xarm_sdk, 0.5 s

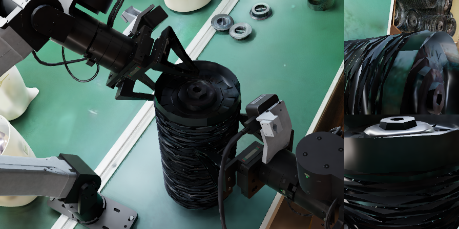R 157 149 196, 26 96 -11, 93 -27 -23, 98. L 189 247 254, 25 -65 -72, 14 -71 69, 98. Camera -114 -41 706, 43 45 -78, 48 -85 -22
right.set_servo_cartesian([157.4, 149.4, 196.0, -114.9, -75.1, 9.2])
right.set_gripper_position(850)
left.set_servo_cartesian([189.3, 246.9, 253.6, 136.2, -5.0, 15.6])
left.set_gripper_position(850)

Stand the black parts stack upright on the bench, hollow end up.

right.set_servo_cartesian([117.3, 153.5, 195.3, -169.3, -85.6, 63.2])
left.set_servo_cartesian([134.1, 224.8, 263.3, 128.2, -9.2, 5.1])
left.set_gripper_position(848)
